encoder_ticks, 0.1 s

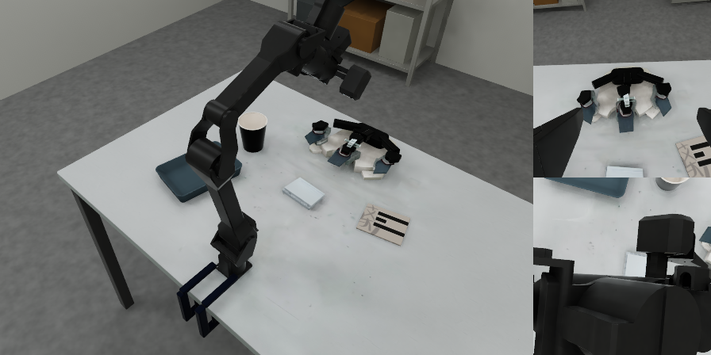R joints -1 78 99 -62 -1 1, 354 -3 353, 76 1 -65, -1 -100 -2, 86. Camera -400 -459 878, 54 48 -69, 67 -74 0
2038,2935,3179,1343,2036,2058,86

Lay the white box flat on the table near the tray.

2037,2936,3177,1342,2035,2050,86
